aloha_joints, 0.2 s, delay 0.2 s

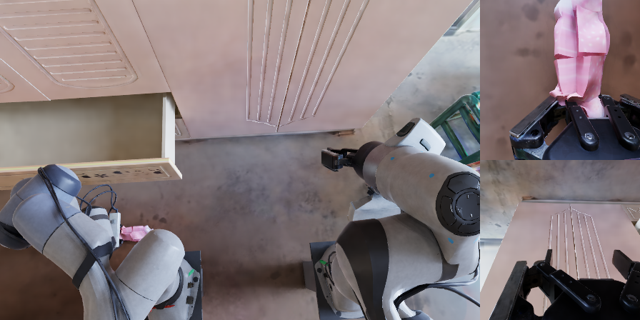R joints 6 -87 11 -164 7 108 8, 247 -202 805, 50 1 -86, -1 100 0, 88. L joints 52 82 2 -105 -58 165 20, 176 565 25, 0 -32 -95, -100 -2 1, 30. Camera 31 47 1445, 31 -1 -95, -7 -100 -1
[0.914, 1.427, 0.034, -1.828, -1.008, 2.878, 0.358, 0.34, 0.097, -1.517, 0.199, -2.858, 0.130, 1.877, 0.146, 1.00]

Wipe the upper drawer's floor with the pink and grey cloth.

[0.912, 1.431, 0.033, -1.825, -1.017, 2.885, 0.364, 0.00, 0.097, -1.517, 0.199, -2.858, 0.130, 1.877, 0.146, 1.00]
